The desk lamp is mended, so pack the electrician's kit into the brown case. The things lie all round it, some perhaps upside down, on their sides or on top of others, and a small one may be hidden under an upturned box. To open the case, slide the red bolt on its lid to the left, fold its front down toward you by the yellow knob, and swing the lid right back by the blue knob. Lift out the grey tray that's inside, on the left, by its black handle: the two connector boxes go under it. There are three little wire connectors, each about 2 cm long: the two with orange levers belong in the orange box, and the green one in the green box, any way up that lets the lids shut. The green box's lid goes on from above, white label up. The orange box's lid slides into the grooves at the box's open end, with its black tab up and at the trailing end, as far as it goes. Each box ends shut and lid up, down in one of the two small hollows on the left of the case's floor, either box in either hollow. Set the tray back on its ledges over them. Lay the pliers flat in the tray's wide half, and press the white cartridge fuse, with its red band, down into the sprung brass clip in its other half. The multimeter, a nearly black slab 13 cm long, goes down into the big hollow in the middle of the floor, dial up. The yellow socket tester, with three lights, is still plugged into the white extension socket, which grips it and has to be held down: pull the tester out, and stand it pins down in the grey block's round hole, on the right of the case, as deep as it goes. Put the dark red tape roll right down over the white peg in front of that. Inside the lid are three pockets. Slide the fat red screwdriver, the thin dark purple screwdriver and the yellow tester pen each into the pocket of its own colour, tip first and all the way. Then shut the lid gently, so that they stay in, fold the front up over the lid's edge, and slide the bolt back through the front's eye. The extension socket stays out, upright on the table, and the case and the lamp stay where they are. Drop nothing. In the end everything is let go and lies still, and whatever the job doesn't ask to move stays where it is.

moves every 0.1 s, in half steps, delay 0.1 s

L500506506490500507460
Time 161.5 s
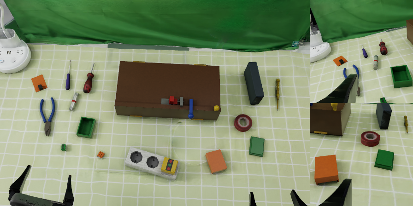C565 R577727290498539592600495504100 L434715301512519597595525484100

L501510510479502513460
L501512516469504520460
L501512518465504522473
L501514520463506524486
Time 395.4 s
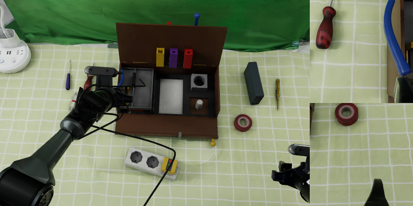C565 R589718306503583556600501494047 L472732365509584553600494494018

L557494515506498504490
L549492513506498504490
L545492514506496504490
L545492512506496504490
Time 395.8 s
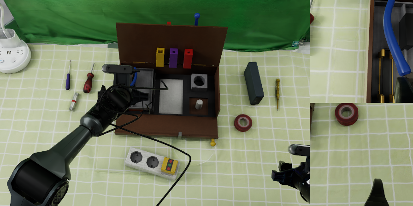C565 R589718306503583556600501494047 L481733368506583555600497495018

L541492510506498504490
L533490508504498504490
L520490505
L514494503
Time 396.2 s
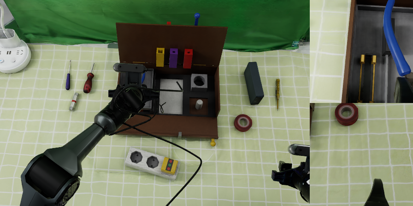C565 R589718306503583556600501494047 L487734369503583556600499496018

L512496503
L514498505
L516500505506500502490
L516500503506500502490
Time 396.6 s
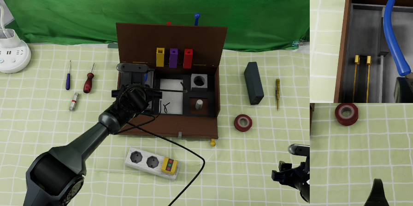C565 R589718306503583556600501494047 L489735370502583556600499497018

L514496503
L510492503
L506486504
L506486502
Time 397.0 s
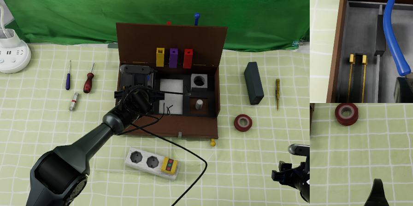C565 R589718306503583556600501494047 L490737370501583556600500497018

L506486502
L506486502
L504486502
L504488502
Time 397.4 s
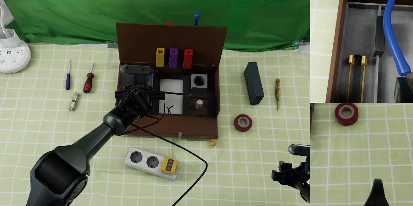C565 R589718306503583556600501494047 L490736370501582557600501497018

L502490502
L502492502
L502494500
L502494500
